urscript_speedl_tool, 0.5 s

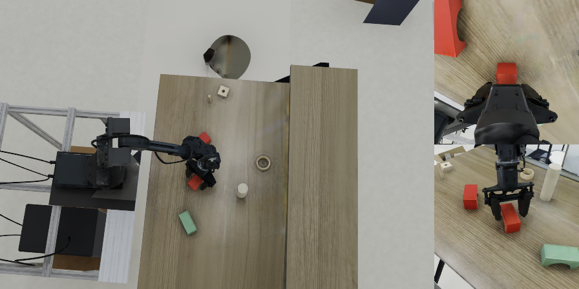R -56 1288 220, -24 94 -26, 75 1 -66, 44. Camera 1323, 0 97 24, 100 0 0

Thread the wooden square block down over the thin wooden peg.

speedl(in_tool([-0.065, 0.028, -0.014, -0.22, -0.01, -0.60]), a=5)
rq_move(7)
